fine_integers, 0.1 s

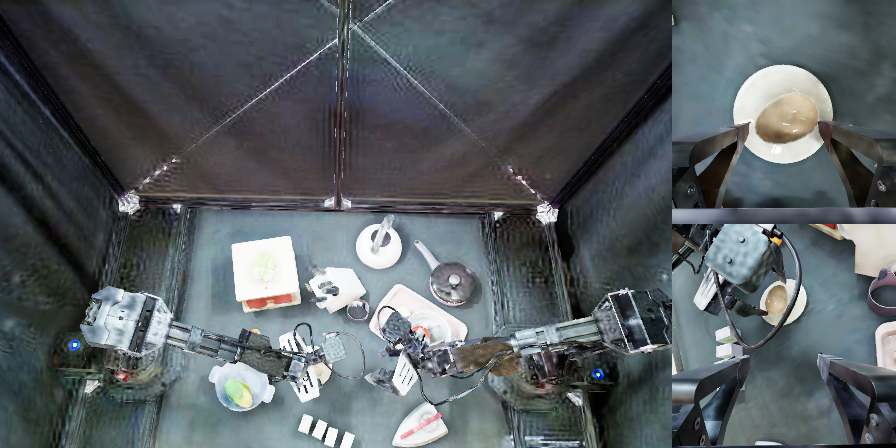R -28 -95 149, 5 68 -73, 80 -47 -38, 60. L -16 64 36, 15 -23 -96, -92 -39 -6, 59. Camera -220 10 1238, 44 0 -90, 2 -100 1
-2799,-9514,14856,-22022,-10762,-4862,6040,-1593,6360,3606,25049,-16739,3899,5924

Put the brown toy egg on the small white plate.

-2803,-9508,14862,-22018,-10735,-4880,6040,-1613,6154,3816,25020,-16726,3907,6040
